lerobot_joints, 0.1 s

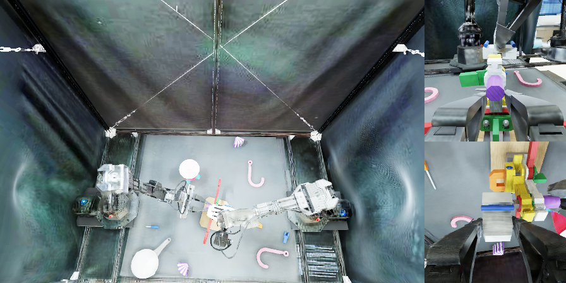R joints 13 15 -9 -13 91 -61, -39 -61 191, 26 -6 -96, 25 97 0, 34. L joints 9 15 56 23 -73 -6, -11 23 134, -23 -97 -1, -97 23 0, 19. Camera -219 16 1240, 44 -1 -90, 1 -100 1
{"right_j1.pos": 12.8, "right_j2.pos": 14.7, "right_j3.pos": -9.5, "right_j4.pos": -13.5, "right_j5.pos": 91.1, "right_j6.pos": -60.9, "right_grip.pos": 55, "left_j1.pos": 9.0, "left_j2.pos": 15.0, "left_j3.pos": 55.7, "left_j4.pos": 22.8, "left_j5.pos": -72.9, "left_j6.pos": -6.2, "left_grip.pos": 31}

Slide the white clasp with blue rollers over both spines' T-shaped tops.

{"right_j1.pos": 11.7, "right_j2.pos": 16.3, "right_j3.pos": -12.3, "right_j4.pos": -13.0, "right_j5.pos": 92.5, "right_j6.pos": -62.6, "right_grip.pos": 0, "left_j1.pos": 9.1, "left_j2.pos": 15.1, "left_j3.pos": 55.5, "left_j4.pos": 22.5, "left_j5.pos": -72.9, "left_j6.pos": -5.9, "left_grip.pos": 10}
